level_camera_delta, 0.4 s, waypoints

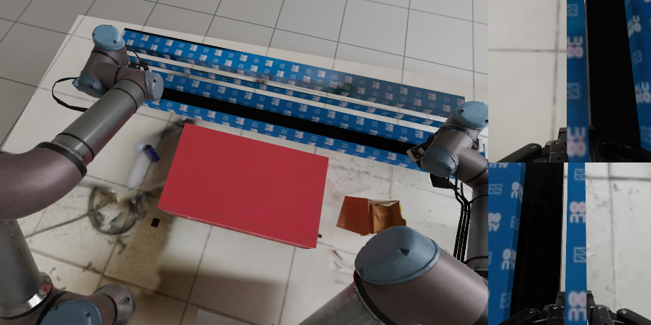R 636 859 302, 22 97 -6, -25 0 -97, 25. L -447 860 585, -22 97 6, 26 0 97, 25. Camera 938, 0 94 33, 100 0 0

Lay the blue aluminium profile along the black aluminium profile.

R499527499500500500475 L499526500500500500475
